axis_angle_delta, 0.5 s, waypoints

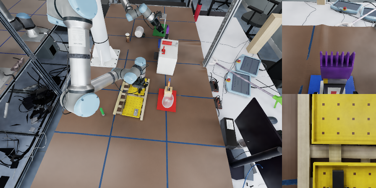R 372 -387 27, 0 0 -100, -100 9 0, 27. L 557 287 157, 71 0 -70, 1 -100 2, 59. Camera 422 -1125 1014, -3 57 -82, 100 8 1

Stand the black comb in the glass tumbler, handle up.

right position: -0.1 0.1 0.0; gripper: 0.0
left position: 0.0 0.0 0.0; gripper: 5.9
